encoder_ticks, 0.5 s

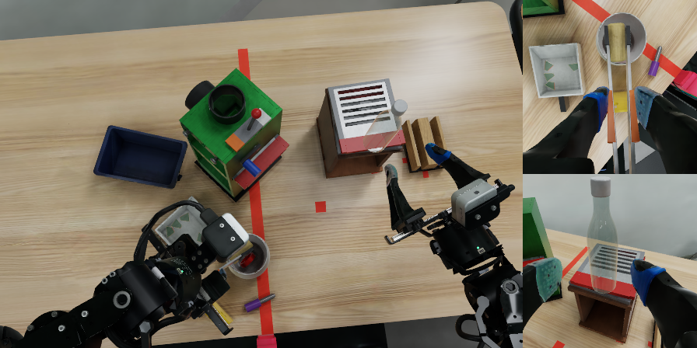R joints -26 34 8 98 28 22 13, 310 -216 231, 93 35 -8, 35 -94 1, 56. L joints -31 -50 64 124 -49 11 69, 199 63 160, 20 -31 -93, -82 -57 2, 21. Camera 149 0 813, 26 -3 -96, -10 -99 0
1754,2431,2141,3161,2364,2296,2200,56,1699,1483,2774,3461,1491,2170,2829,21

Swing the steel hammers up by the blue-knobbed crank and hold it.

1754,2431,2141,3161,2364,2296,2200,56,1629,1589,2826,3431,1516,2251,2951,0
